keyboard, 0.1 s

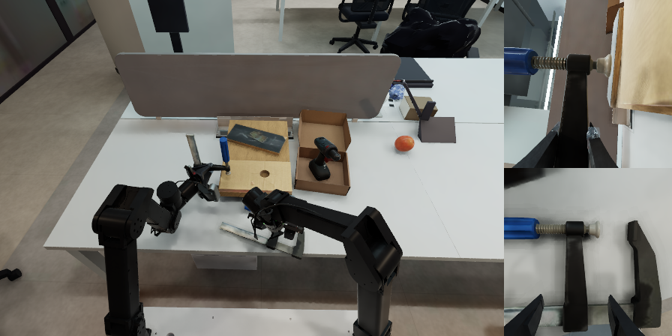R 75 769 412, 15 94 32, 93 -3 -37, 56. L -157 681 603, 61 -9 79, 8 100 6, 25. Camera 826, -1 75 66, 100 1 0

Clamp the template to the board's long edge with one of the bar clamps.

R> x1 L> r1 x25
